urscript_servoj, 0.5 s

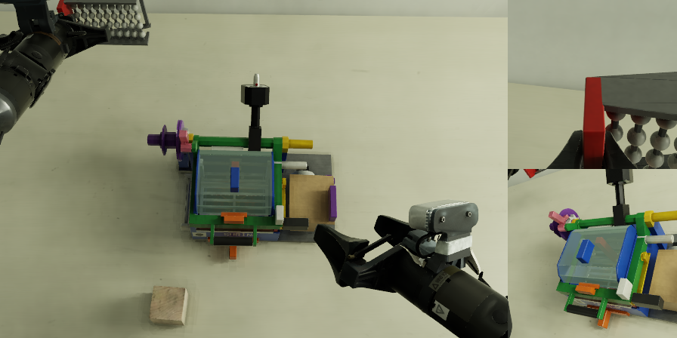R joints 43 40 -33 -2 28 37, 194 -140 265, 66 55 -50, 30 -81 -50, 99. L joints -5 116 -80 36 1 -44, 568 281 171, 85 0 -52, 6 -99 10, 9. Camera 3 2 849, 42 -3 -91, 0 -100 4
servoj([0.7448, 0.7059, -0.5812, -0.0344, 0.4863, 0.6474]) # right
rq_move(3) # right
servoj([-0.0814, 2.0229, -1.3940, 0.6199, 0.0262, -0.7634]) # left
rq_move(232) # left

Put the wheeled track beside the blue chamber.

servoj([0.7167, 0.7607, -0.6161, 0.0923, 0.4985, 0.6286]) # right
rq_move(1) # right
servoj([-0.1304, 1.9246, -1.3364, 0.0601, 0.1076, -0.2540]) # left
rq_move(255) # left
